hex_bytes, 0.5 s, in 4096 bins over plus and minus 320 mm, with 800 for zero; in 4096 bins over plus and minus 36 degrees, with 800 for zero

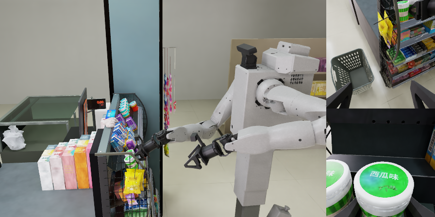R -172 801 1403, -84 52 -15, -17 2 99, 48. L 116 670 1141, -77 57 28, 34 0 94, 73. Base. Camera 846, 0 34 94, 100 0 0

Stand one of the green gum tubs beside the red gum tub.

8AB8696868158847E58B88008008008008008002AC800800800
